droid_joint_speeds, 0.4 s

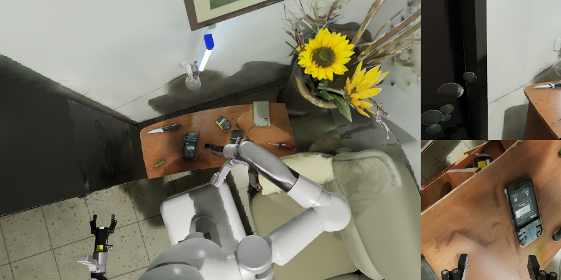R joints 49 73 -61 -111 -8 -13 58, 379 -207 104, 19 42 -89, 63 64 44, 69. L joints 68 16 -32 -126 -31 -8 -30, 251 324 127, 92 -26 -28, -27 -96 2, 69. Camera 336 -197 1308, 8 -1 -100, -31 -95 -1

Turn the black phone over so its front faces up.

[1.14, -1.64, -1.18, 1.80, 0.36, -0.61, 0.86, 0.00, 0.00, 0.00, 0.00, 0.00, 0.00, 0.00, 0.00, 0.00]
